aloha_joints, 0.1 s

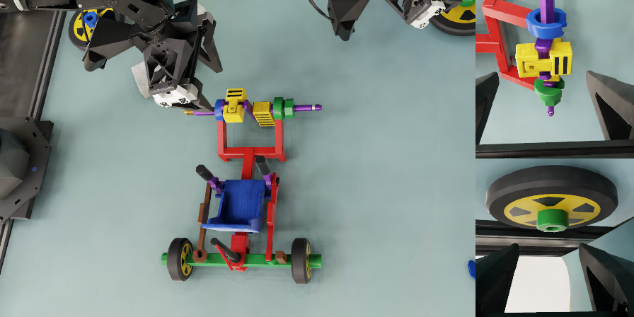R joints -37 22 20 -35 81 -37, 276 -299 65, 20 -69 -70, 96 26 1, 46. L joints 17 11 10 -16 57 -156, 92 33 131, -12 -25 -96, 99 -2 -12, 67. Camera -244 -205 707, 34 29 -89, 10 -96 -27
[0.302, 0.192, 0.173, -0.271, 1.002, -2.723, 0.99, -0.647, 0.377, 0.353, -0.603, 1.421, -0.654, 0.68]

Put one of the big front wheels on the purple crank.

[0.304, 0.205, 0.167, -0.284, 0.986, -2.730, 1.00, -0.647, 0.377, 0.353, -0.603, 1.421, -0.654, 0.68]
